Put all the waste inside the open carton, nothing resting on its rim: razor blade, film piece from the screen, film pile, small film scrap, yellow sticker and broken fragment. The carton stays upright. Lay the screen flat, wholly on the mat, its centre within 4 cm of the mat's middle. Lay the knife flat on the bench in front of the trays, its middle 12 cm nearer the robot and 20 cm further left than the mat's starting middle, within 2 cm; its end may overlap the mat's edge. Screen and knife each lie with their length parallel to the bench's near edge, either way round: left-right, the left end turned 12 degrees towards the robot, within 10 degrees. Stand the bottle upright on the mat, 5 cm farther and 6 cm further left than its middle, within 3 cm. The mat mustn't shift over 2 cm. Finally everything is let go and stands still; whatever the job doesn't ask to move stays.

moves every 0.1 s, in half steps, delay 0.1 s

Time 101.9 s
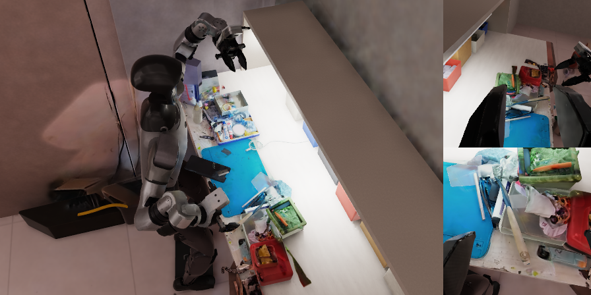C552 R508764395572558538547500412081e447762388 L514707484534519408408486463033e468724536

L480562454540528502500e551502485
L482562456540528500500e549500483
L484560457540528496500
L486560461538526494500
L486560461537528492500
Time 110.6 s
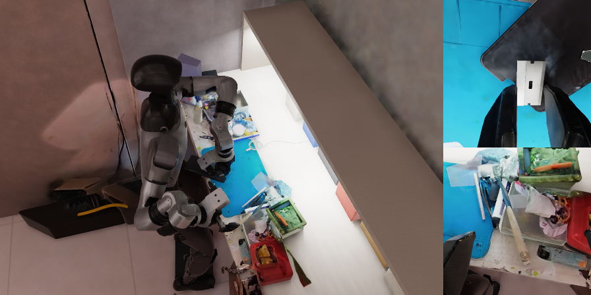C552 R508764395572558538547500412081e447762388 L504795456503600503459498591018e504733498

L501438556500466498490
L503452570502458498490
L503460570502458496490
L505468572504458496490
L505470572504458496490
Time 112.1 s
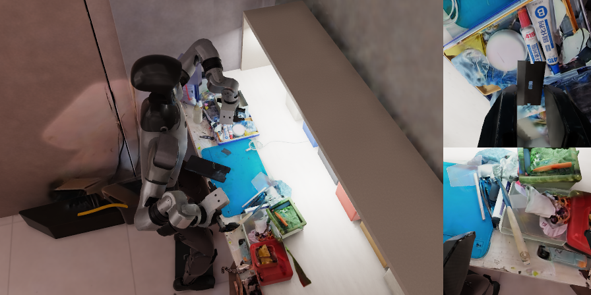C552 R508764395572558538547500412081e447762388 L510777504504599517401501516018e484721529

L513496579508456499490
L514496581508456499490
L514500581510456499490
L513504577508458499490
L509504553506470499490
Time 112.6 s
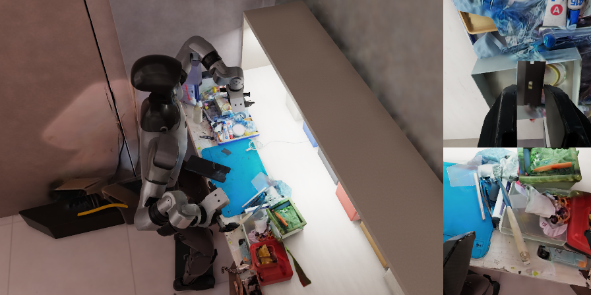C552 R508764395572558538547500412081e447762388 L513777521498597523401502483018e479721532

L506516540504478500490
L505524530504484500490
L505528528502484500490
L504524520502486500490
L503518516500488502490
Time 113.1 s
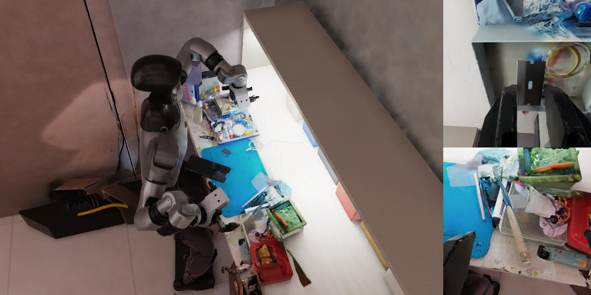C552 R508764395572558538547500412081e447762388 L514781528495596526404503471018e479723532

L503514512500492500490
L501512510500494500490
L498514504
L500514500
L500516498
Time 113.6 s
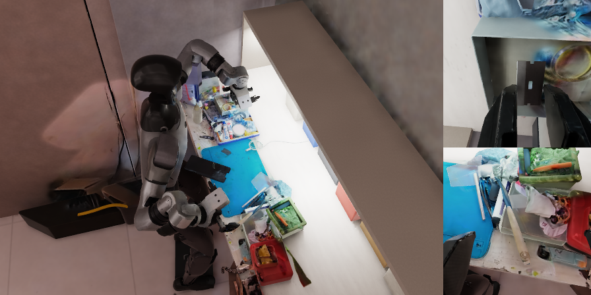C552 R508764395572558538547500412081e447762388 L514784531494596527406504467018e480725532

L500512498
L502504498
L502500496
L502500496
L502500496
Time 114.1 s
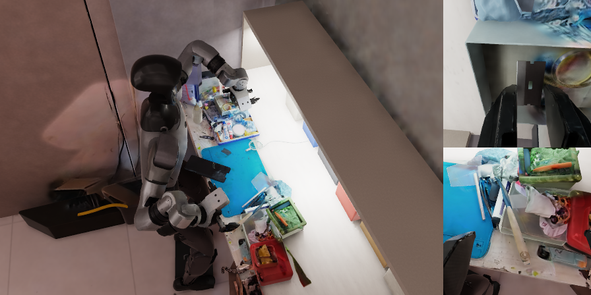C552 R508764395572558538547500412081e447762388 L514786531494596527406503467018e480726532

L502500496
hold
hold
hold
L500500500498498500514
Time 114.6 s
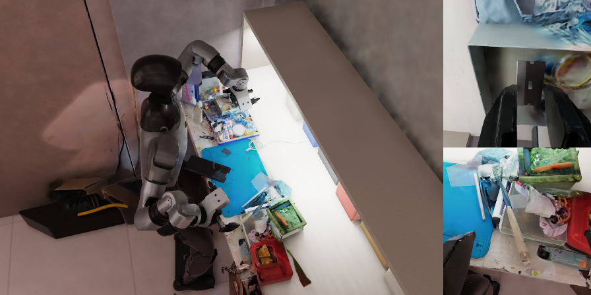C552 R508764395572558538547500412081e447762388 L514786531494596526406503467018e480726532

L500500500498500500510
L500500500500500500508
hold
hold
hold
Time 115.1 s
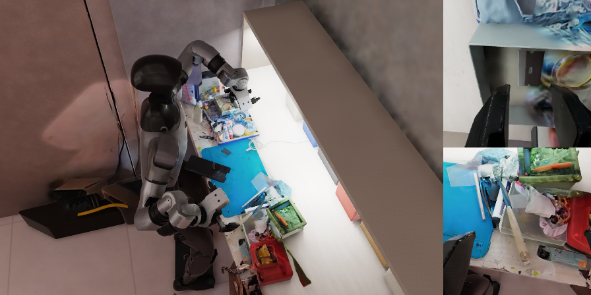C552 R508764395572558538547500412081e447762388 L514786531494596526406503466028e480726532

L497474492498502500500
L495448486
L486448463492506499500
L479466444488508497500
L473476428484510498500
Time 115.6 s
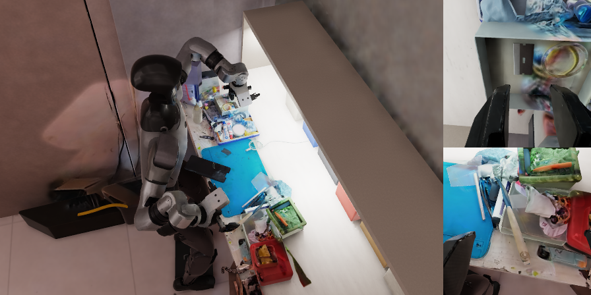C552 R508764395572558538547500412081e447762388 L513779527495597523405503468028e479723532

L474484418480512496500
L476492418480512496500
L474498416480512496500
L483498443488508497500
L483502445488506497500
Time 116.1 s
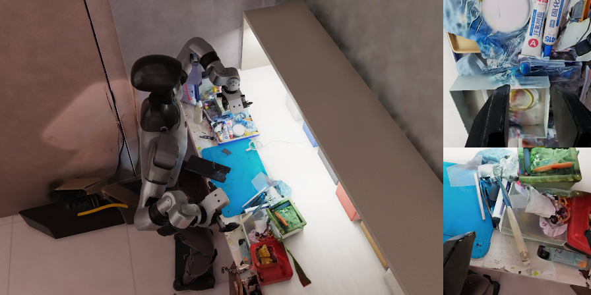C552 R508764395572558538547500412081e447762388 L507777508498600508403500476028e480724531

L482506437484508496500
L474508420480510498500
L485502447486506495500
L485504447486506495500
L485510443486506495500
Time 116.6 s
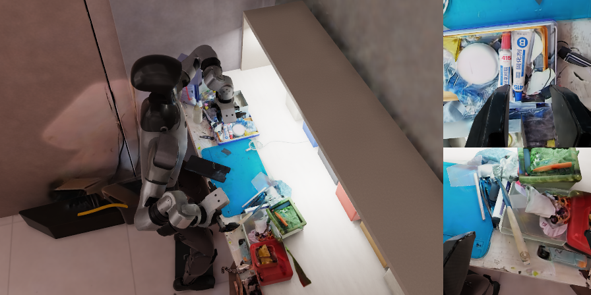C552 R508764395572558538547500412081e447762388 L504779497501600498402500481028e485729529

L469518423480512502500
L475512452486506503500
L475516452486506503500
L481522444484506500500e517496484
L469532429480510504500e522498478
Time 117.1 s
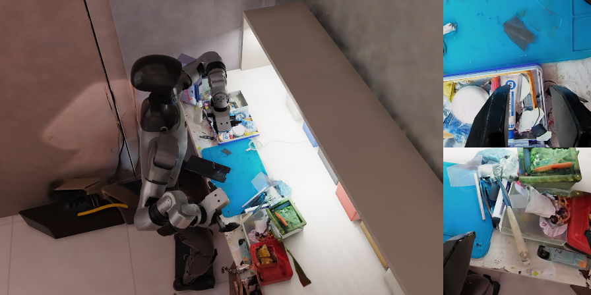C552 R508764395572558538547500412081e447762388 L500782484503599487401502488028e491732525

L477524452486506503500
L476524458488506505500
L480520462490504503500
L480522458490506503500e518504480
L483518467492504503500e512500483
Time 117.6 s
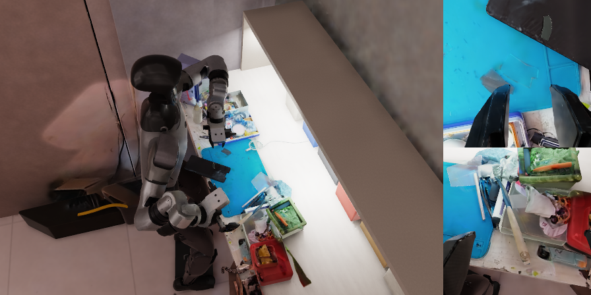C552 R508764395572558538547500412081e447762388 L497787473501597476400500493028e494733521

L486516475494504503500
L488514479494504503500
L492512483
L497510486496502498500
L495508488
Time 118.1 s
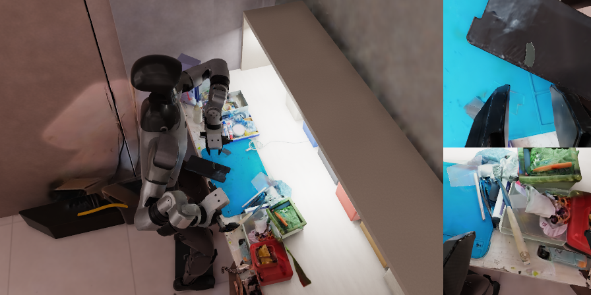C552 R508764395572558538547500412081e447762388 L494789467499596471400498497028e497734518

L495508488496502500500
L493508487
L495508490
L498506496
L498504500e500492500
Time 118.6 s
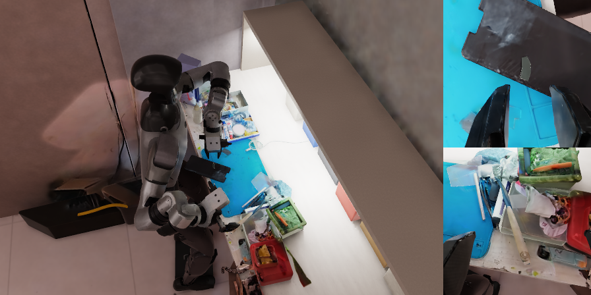C552 R508764395572558538547500412081e447762388 L493791465499595469400498498028e498736517

Le500492500
hold
hold
hold
hold
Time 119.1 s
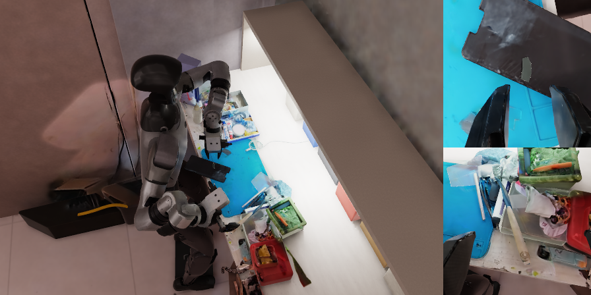C552 R508764395572558538547500412081e447762388 L493791465499595469400498497028e498735517

hold
hold
hold
L501508492
L501518486
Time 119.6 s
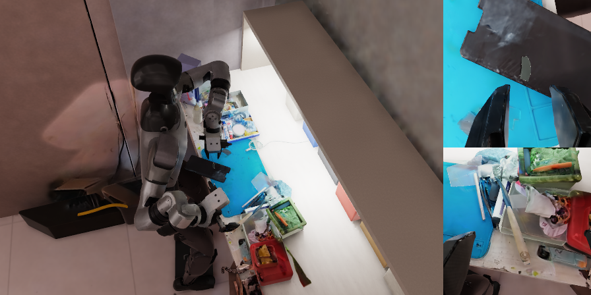C552 R508764395572558538547500412081e447762388 L493791465498595469400497497028e498735517

L501516488
L501518492
L501520494
L499518494
L502514496
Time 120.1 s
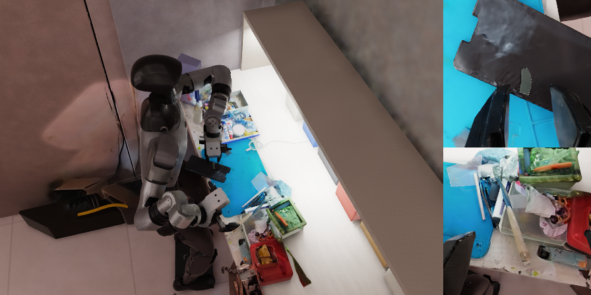C552 R508764395572558538547500412081e447762388 L493795463498595469400497497028e499738514

L500514496
L500514496
L500516498
L498516498
L498512498
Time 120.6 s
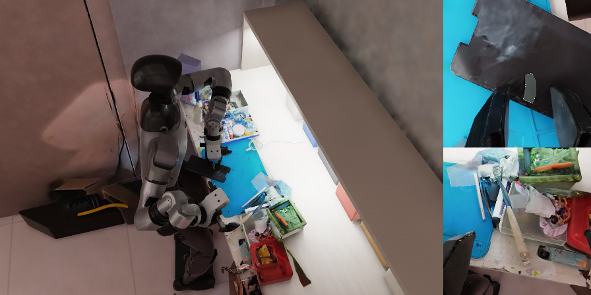C552 R508764395572558538547500412081e447762388 L493798462499595469400498497028e499740514

L496508500
L494508503
L492508503
L494508503
L492508503
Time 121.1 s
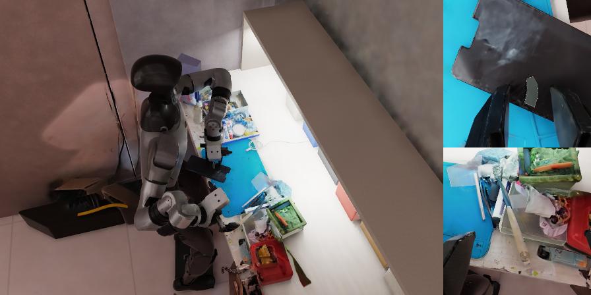C552 R508764395572558538547500412081e447762388 L494798462499595469400499498028e499741514

L492508503
L492508503
L492508503
L492508503500500502472
L492508503500500502472
L491510507502502504485
L487510507505502506493
L487510507505502506493
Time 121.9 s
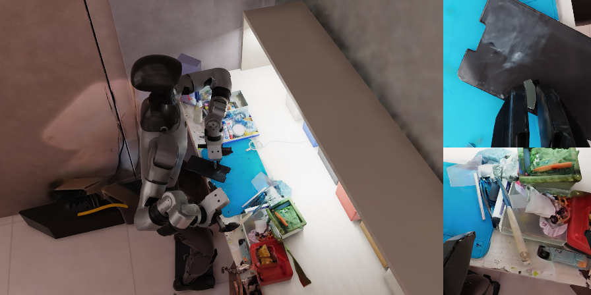C552 R508764395572558538547500412081e447762388 L495798461501594467400500497007e499741514

L487510507505502506493
L486508505
L486508505
L486508505
L488508505
L491480513504500504493
L492450519506498503493
L499430550512490503493
L507426574516482502493
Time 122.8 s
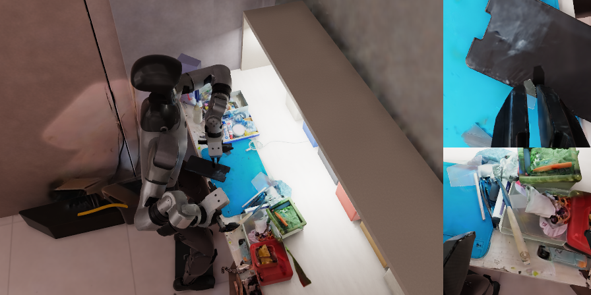C552 R508764395572558538547500412081e447762388 L496791465503596472400501494007e497735517

L510446587520480504493
L503464580519482506493
L499478576519482508493
L507476578521482506493e460466528
L511476577520484504493e462470522
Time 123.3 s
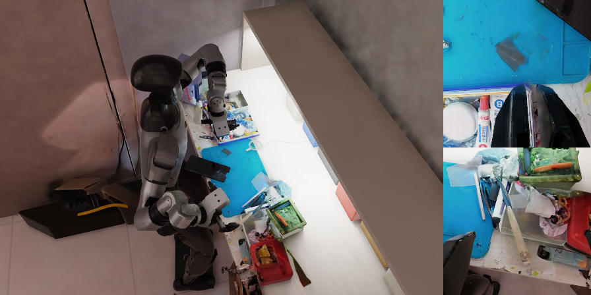C552 R508764395572558538547500412081e447762388 L499782482506599485402503480007e490722524

L516482581520482504493
L518488585520480504493
L522486584520480502493
L526484584520480500493
L526488584520480502493
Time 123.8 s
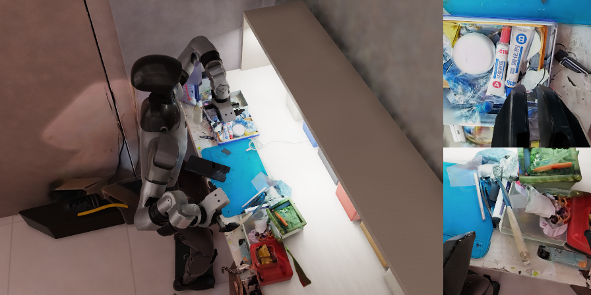C552 R508764395572558538547500412081e447762388 L502778501503600501406503465007e481719529

L528492586522480502493
L526494588522478502493
L526498588520478502493
L524502588520478504493
L524504586520480504493
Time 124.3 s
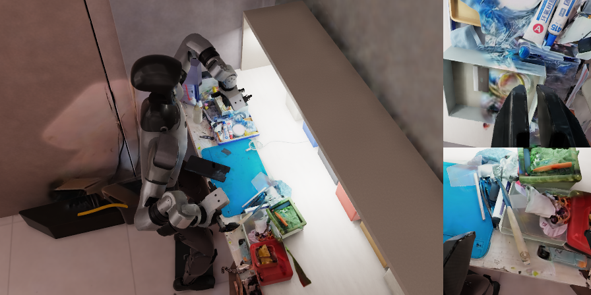C552 R508764395572558538547500412081e447762388 L507776517500599513412506453007e477718531

L516504561514486503493
L512516547510490503493
L509524535508492503493
L511528535508492501493
L511522529508494499493
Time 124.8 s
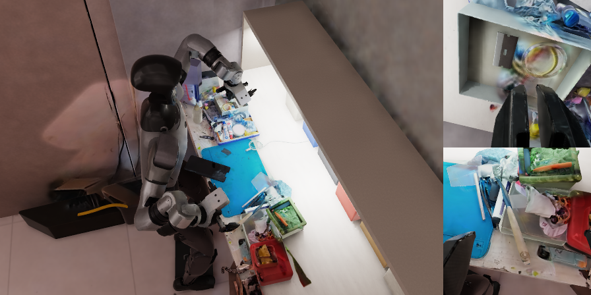C552 R508764395572558538547500412081e447762388 L509780528494598521416507446007e477719532

L510518525506494499493
L508514521506496499493
L508514517506496499493
L507510513
L505510508
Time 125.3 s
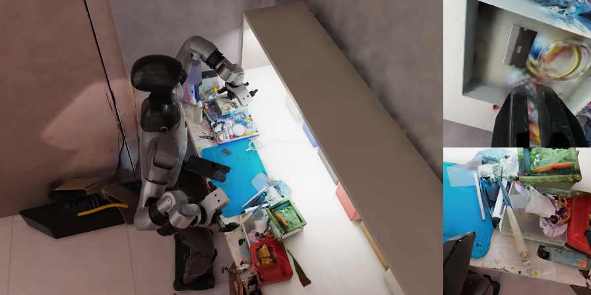C552 R508764395572558538547500412081e447762388 L510784532493597524418509443007e479721532

L504512504
L502516502
L504510500
L504504498
L504500498
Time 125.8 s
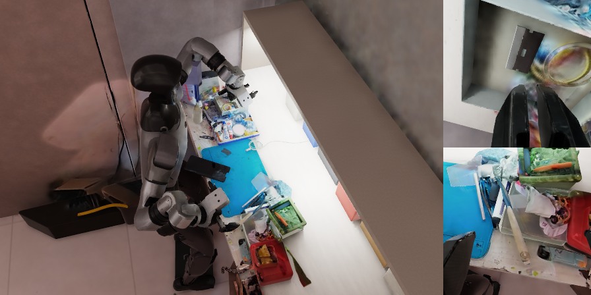C552 R508764395572558538547500412081e447762388 L510786533493596526418510443007e480722531

hold
hold
hold
L502500500500500500515
L502500500500500500515
L500500500500500500512
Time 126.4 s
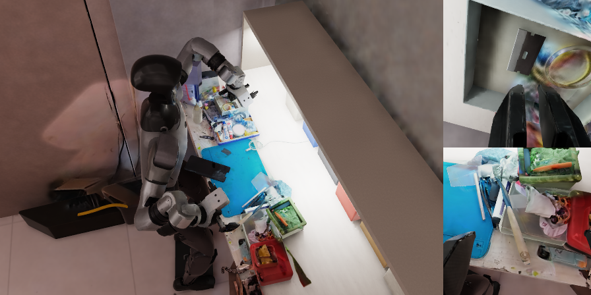C552 R508764395572558538547500412081e447762388 L511786533494596526418510443015e480722531

hold
hold
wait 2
L501476494
L503452490498502500500
L507450465496510500500
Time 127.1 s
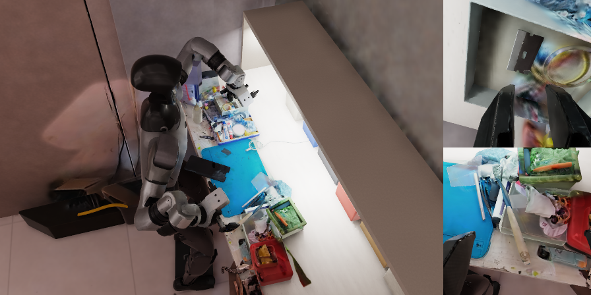C552 R508764395572558538547500412081e447762388 L511784532494597525418509443021e480721531

L509464447496516500500
L512476437494520503500
L517484426492520499500
L519492422490520499500
L519496420490520499500
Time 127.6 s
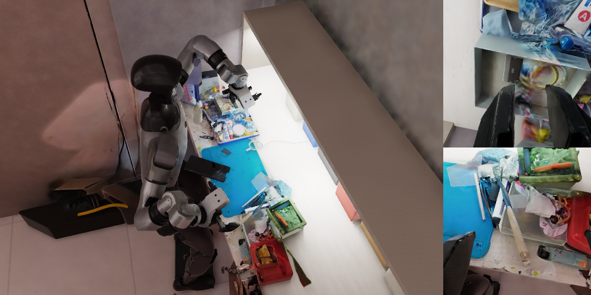C552 R508764395572558538547500412081e447762388 L514777518497598521411507455021e484718527

L517500422490520499500
L519504420490520499500
L519506424490520499500
L521510424490520499500
L521514424490520499500
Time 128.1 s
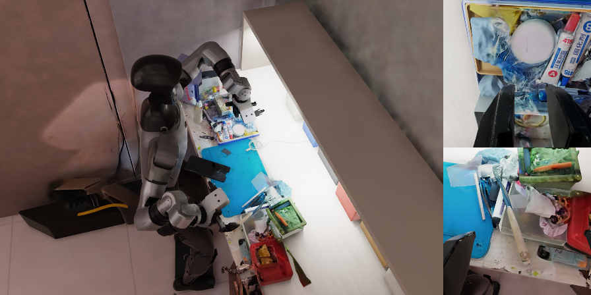C552 R508764395572558538547500412081e447762388 L518779501499599514405503470021e493720520

L519516426490518499500
L521520428490518499500
L521524426488520501500
L521526428488520501500
L520524440490516499500
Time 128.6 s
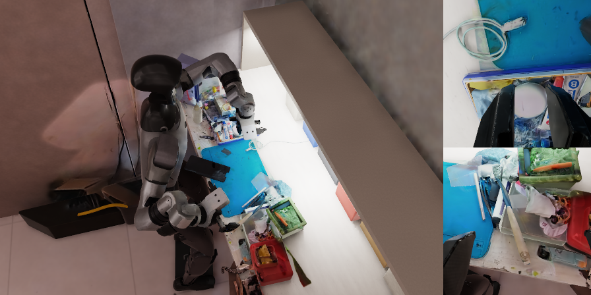C552 R508764395572558538547500412081e447762388 L520784486498600508401499484021e499723512

L520520454494512497500
L519516462496510496500
L517512470498508496500
L516512476498508498500
L513510485498506498500
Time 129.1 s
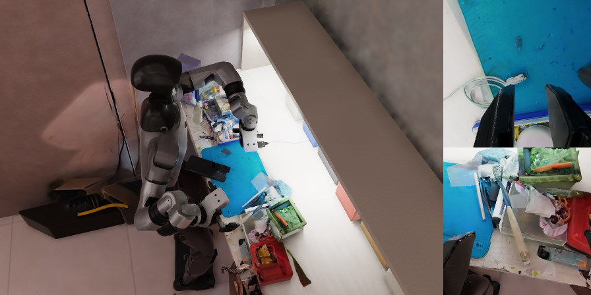C552 R508764395572558538547500412081e447762388 L523789476497600503400498493021e503727505

L511508487498506498500
L509504489
L509504489500504498500
L509506489500504498500
L509506489
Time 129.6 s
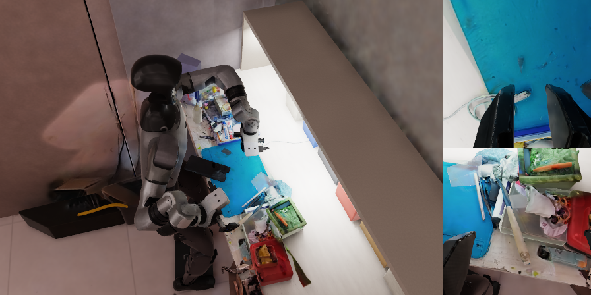C552 R508764395572558538547500412081e447762388 L524791472497600501400497497021e503728503

L510502495
L508500499
L506498503
L506498503
L506498501
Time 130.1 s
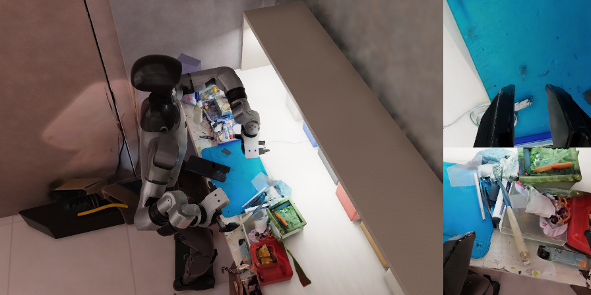C552 R508764395572558538547500412081e447762388 L524792471497600501400497498021e504729501

L506498501
L506498501
L504498502
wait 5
L500510500
L502520502
L502520502
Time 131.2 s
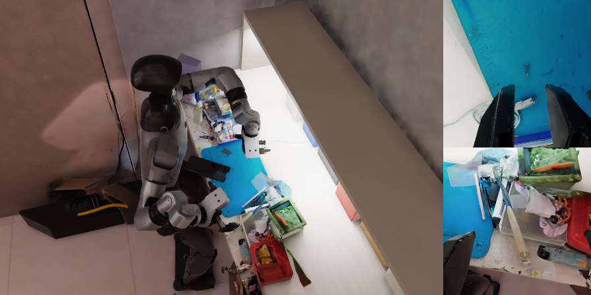C552 R508764395572558538547500412081e447762388 L525792471498600501400498498021e504729501

L500522502
L500522500
L498518500
L500516500
L498518500
